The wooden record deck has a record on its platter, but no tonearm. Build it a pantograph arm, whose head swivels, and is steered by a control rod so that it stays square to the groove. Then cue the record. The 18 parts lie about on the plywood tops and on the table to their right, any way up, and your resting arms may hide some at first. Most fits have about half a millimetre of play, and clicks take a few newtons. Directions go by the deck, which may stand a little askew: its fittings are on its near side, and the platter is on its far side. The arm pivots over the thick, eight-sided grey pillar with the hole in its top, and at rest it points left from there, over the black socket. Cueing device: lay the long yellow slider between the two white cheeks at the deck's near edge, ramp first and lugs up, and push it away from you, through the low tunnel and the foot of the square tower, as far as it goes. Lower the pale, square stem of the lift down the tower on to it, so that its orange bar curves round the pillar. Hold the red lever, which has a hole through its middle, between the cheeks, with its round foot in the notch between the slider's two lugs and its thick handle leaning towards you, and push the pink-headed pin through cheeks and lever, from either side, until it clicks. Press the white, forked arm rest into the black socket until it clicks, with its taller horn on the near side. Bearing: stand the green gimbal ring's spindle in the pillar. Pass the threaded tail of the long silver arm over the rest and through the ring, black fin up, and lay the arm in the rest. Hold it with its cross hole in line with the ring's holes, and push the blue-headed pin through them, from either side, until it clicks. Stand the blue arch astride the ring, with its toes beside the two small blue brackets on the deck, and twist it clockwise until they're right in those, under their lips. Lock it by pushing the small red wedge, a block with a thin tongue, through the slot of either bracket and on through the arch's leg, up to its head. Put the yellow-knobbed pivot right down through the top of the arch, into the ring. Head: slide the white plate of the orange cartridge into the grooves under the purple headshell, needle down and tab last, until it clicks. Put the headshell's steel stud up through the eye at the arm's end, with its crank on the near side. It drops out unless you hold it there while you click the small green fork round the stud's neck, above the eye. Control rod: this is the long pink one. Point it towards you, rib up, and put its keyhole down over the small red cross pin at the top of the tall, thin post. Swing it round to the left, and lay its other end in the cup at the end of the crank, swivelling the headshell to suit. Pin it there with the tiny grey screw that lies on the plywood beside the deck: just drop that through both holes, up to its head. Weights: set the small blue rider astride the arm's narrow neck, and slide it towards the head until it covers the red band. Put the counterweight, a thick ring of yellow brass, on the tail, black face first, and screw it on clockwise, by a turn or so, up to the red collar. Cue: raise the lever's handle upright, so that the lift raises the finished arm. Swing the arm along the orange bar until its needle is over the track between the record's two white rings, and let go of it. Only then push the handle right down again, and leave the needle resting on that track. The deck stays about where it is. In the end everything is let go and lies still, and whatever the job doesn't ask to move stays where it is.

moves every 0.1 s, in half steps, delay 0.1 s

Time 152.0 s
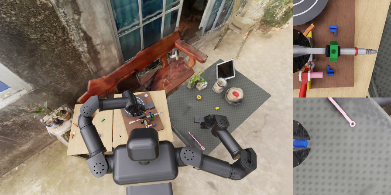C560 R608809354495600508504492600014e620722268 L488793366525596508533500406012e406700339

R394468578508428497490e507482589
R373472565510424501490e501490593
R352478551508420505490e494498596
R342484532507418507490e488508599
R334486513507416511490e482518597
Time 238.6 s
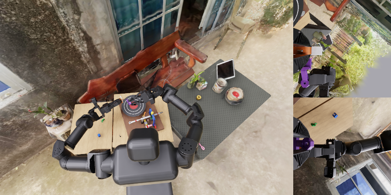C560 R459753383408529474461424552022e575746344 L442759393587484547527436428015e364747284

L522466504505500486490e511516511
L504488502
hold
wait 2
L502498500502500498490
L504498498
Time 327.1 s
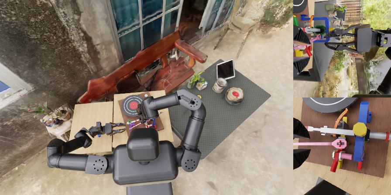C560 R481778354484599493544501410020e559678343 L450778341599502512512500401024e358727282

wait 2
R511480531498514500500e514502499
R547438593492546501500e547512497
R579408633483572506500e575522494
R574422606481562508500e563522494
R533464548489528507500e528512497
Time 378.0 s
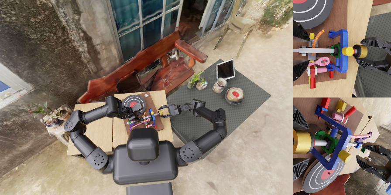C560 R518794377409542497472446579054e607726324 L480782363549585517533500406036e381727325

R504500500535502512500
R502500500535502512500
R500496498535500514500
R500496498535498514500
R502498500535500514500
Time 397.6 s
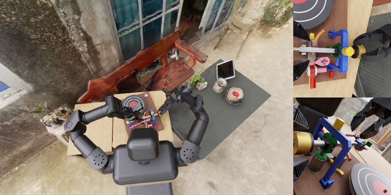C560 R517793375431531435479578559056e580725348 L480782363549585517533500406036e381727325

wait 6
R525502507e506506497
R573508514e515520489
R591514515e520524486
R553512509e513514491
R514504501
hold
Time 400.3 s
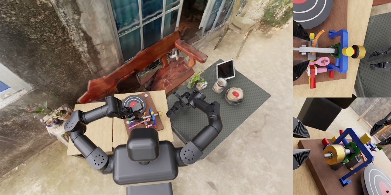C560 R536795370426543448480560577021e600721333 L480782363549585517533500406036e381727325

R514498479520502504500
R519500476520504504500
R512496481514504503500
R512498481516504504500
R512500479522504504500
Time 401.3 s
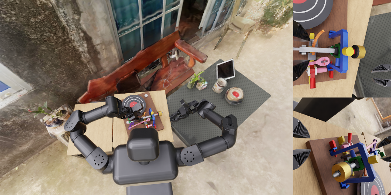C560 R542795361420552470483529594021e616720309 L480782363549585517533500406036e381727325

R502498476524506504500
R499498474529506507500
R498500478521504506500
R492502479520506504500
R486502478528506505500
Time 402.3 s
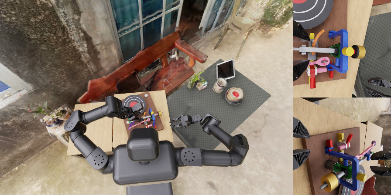C560 R539795351415552502493483598021e622725283 L480782363549585517533500406036e381727325

R473504485518504504500
R469502485517504506500
R475504487514504503500
R475504487514504503500
R473504489516504504500
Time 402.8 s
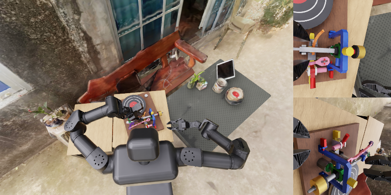C560 R533796350414549513497469595021e622725279 L480782363549585517533500406036e381727325

R471504487516504504500
R471504487516504504500
R481502490510502503500
R481502490508502503500
R475504491514502503500
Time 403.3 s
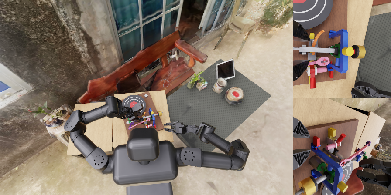C560 R527796348413544523501455589021e621726277 L480782363549585517533500406036e381727325

R469506487516502504500
R471504487516502504500
R481502492510502503500
R481504492508502501500
R475506491514504501500
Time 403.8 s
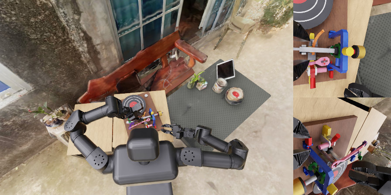C560 R521797346413538530504445583021e621726279 L480782363549585517533500406036e381727325

R469504489516504504500
R471506487514502503500
R481504490508502501500
R483504492508502501500
R481504494512502503500
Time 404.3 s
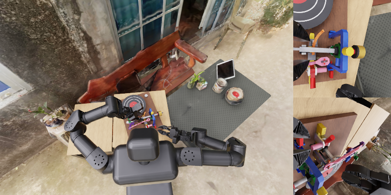C560 R515797344413532538508434575021e621726283 L480782363549585517533500406036e381727325

R477506490512502501500
R481506490510502501500
R481504490508502503500
R485506492506502501500
R487506491504500500500
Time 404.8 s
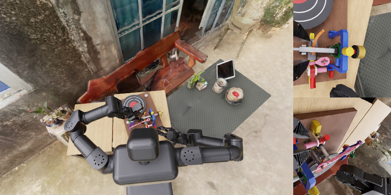C560 R510797343413526542511427567021e621726291 L480782363549585517533500406036e381727325

R489504493506500501500
R488506495506500501500
R489504493504500500500
R491504493504500500500
R492504495504502500500
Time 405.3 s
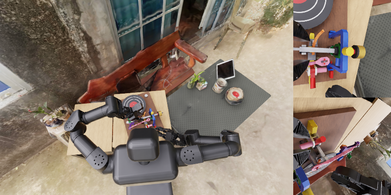C560 R508797342413523544512424564021e620726296 L480782363549585517533500406036e381727325

R492506495504502500500
R493504493
R493504493502500498500
R494504495504500500500
R494504495
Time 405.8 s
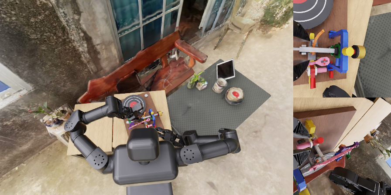C560 R506798342414521546513422561021e619726300 L480782363549585517533500406036e381727325

R496506498502500498500
R496504500504502498500
R494502497
R492502497504500500500
R494502499
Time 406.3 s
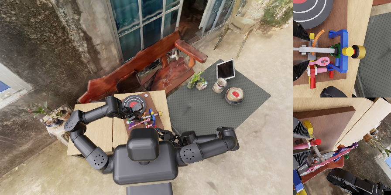C560 R505798341414519547514420558021e618727304 L480782363549585517533500406036e381727325

R492502497504500500500
R494502497
R496502498
hold
hold
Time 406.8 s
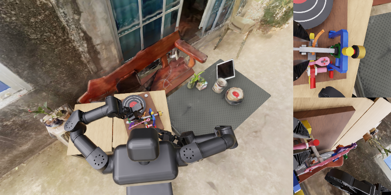C560 R503798341414518547514419557021e616727307 L480782363549585517533500406036e381727325

hold
R489502505
R479506512502500498500
R483502508
R483502506
R479506510
R483504506
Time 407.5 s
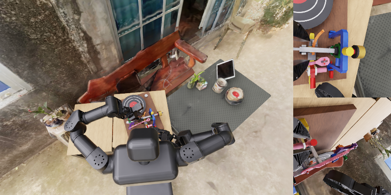C560 R499799343414518548514418556021e614728313 L480782363549585517533500406036e381727325

R485504507502500500500
R483506512
R485506511
R493504505496500502500
R500502504492502503500
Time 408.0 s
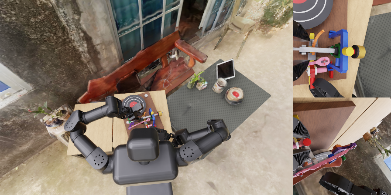C560 R495800345414517548514418555021e610730318 L480782363549585517533500406036e381727325

R500498504481504510500
R500498504472506515500
R501498506470506515500
R501496506470506515500
R501494508470506517500
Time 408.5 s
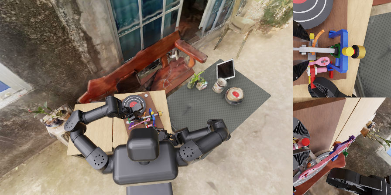C560 R494799345414517547525434570021e610731318 L480782363549585517533500406036e381727325

R501496508470506517500
R501498510470508515500
R499496510470508515500
R497496510470506517500
R495496510472504515500
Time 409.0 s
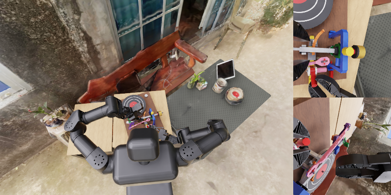C560 R494797347414517548538460583021e610732318 L480782363549585517533500406036e381727325

R497498508483504508500
R499498510485504509500
R499498510481504510500
R497498510483504510500
R499498508489502507500
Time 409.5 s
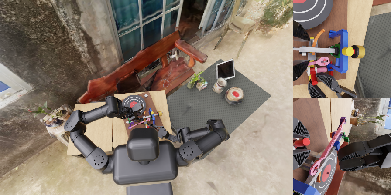C560 R493796349414518547544480588021e610733319 L480782363549585517533500406036e381727325

R499500508491502505500
R499500510489504505500
R499500510489504505500
R499500508489502505500
R499500508489502507500
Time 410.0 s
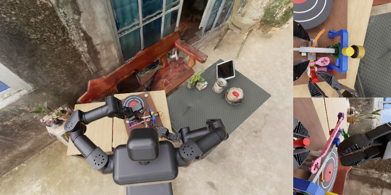C560 R492795350414518547547491588021e609734320 L480782363549585517533500406036e381727325

R499500508491502505500
R499502508491502505500
R499502508491502505500
R499502508491504505500
R499502510489504505500
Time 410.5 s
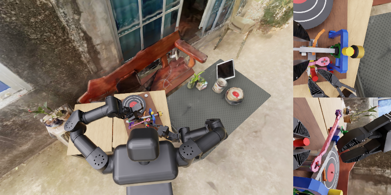C560 R491795351413517547548501588021e608735320 L480782363549585517533500406036e381727325

R499502510489502505500
R499502510491502505500
R501502508494502503500
R502502504
R502502504
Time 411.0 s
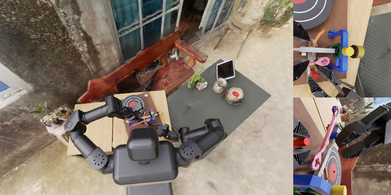C560 R491795352413517547549510587021e608735321 L480782363549585517533500406036e381727325

R502502502
R502502502
R502502504
R502502504
R502502502
R504502502
R504502502
hold
R502502502
R502502502
hold
L500506500500500500484
L498510502500502500484
L498514500498502502488
L498516498
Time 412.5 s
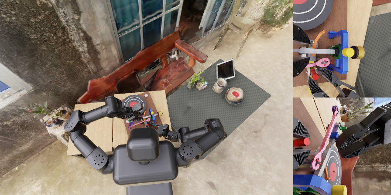C560 R491795353413517547549510587021e608735321 L480783364549585517532501405023e381727325

L498514498498502502500e498488500
L498512498e498484500
L496508502
L498508500
L500508500
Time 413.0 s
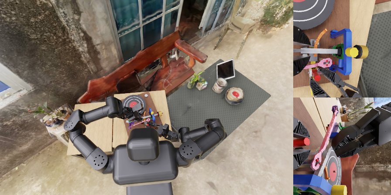C560 R491795353413517547549510587021e608735321 L480786364548586516532500405021e380726325

L500508498
L500510496
L500510496
L500510496e500492502
L500510498e500492502
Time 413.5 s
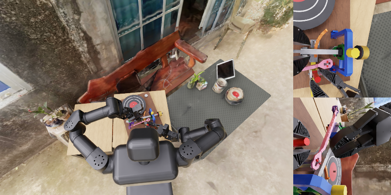C560 R491795353413517547549510587021e608735321 L480788363549586516532500405021e380727325

L498508500
L500508500
L500508498
L500506496
L500504496
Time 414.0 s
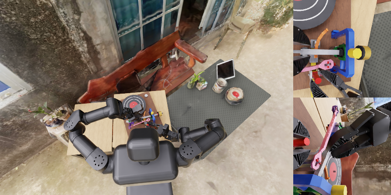C560 R491795353413517547549510587021e608735321 L480789364548586516532500405021e380726324

L500504498
L500504498
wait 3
L499502506500510500494
L497502512500518500494
L494500516500520500495
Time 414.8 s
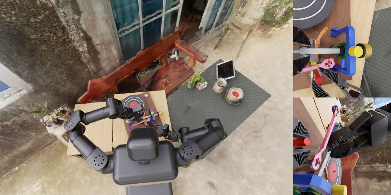C560 R491795353413517547549510587021e608735321 L480790364549586513526500404018e380726324

L494498519500518500500
L494498521502518500500
L496498522502518500500
L496498520500518502500
L496498520500516502500
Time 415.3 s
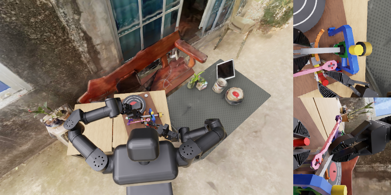C560 R491795353413517547549510587021e608735321 L479790368551586504509499400015e380724325

L499498514502510500500
L499498514502508500500
L501498514500512500500
L500498516502512500500
L501498514502510500500
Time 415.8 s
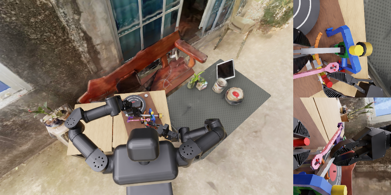C560 R491795353413517547549510587021e608735321 L479790371551586498496500400015e381722326

L501498512500510500500
L501498512500508500500
L499498512502506500500
L499498512502508500500
L501498512500508500500
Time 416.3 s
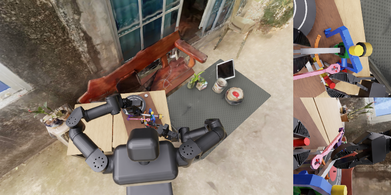C560 R491795353413517547549510587021e608735321 L479790373551586494489499401015e383722327

L501498512500506500500
L501498510502508500500
L501496510502508500500
L501496510500506500500
L501498512500506500500
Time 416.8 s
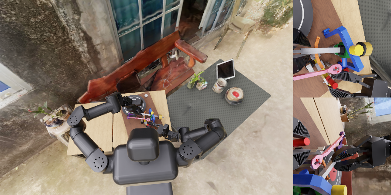C560 R491795353413517547549510587021e608735321 L479790374550586490481499402015e384721328

L501498512502508500500
L501498510502508500500
L501498510502506500500
L501498508
L501496506
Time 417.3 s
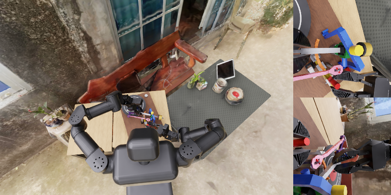C560 R491795353413517547549510587021e608735321 L479790376550586487475500403015e385721330

L500496504
L500496502
hold
L502498502
L502498504
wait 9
L500500500500500500516
L500500500500500500516
L500500500500500500512
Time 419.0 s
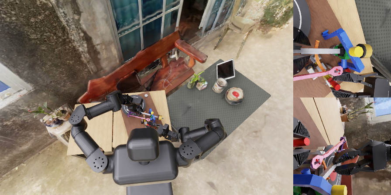C560 R491795353413517547549510587021e608735321 L479790377550586487475500403022e386721330

hold
hold
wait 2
L496488500
L492476501
L490470503
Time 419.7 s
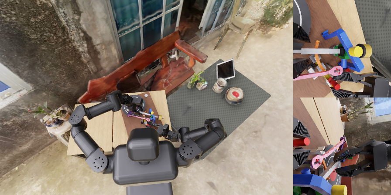C560 R491795353413517547549510587021e608735321 L479789377550586487475500403030e386720330

L490470503
L490470501
L490470503
L494478501
L494478501
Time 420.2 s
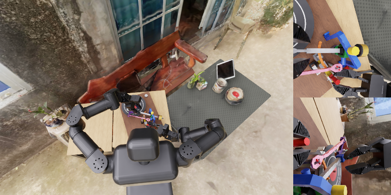C560 R491795353413517547549510587021e608735321 L476781377550586488475500403030e384717328

L492474501
L492468503
L492470503
L490470503
L490470503
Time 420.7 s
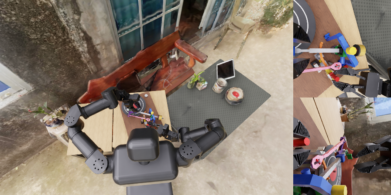C560 R491795353413517547549510587021e608735321 L474776378549586487475500403030e383715327

L494478503
L494478503
L490474503
L489468505
L489468505
